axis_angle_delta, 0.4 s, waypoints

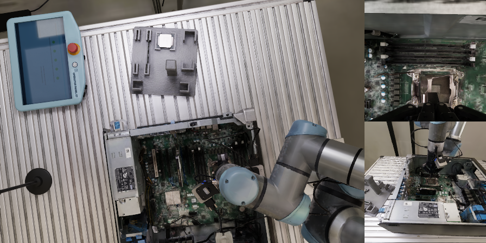R 325 -51 80, 0 0 -100, 5 100 0, 0. Camera 424 -163 1088, -1 -6 -100, -98 19 0

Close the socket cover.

position: -0.1 -1.7 -3.2; rotation: 0.00 0.23 -0.97 0.5; gripper: 0.0
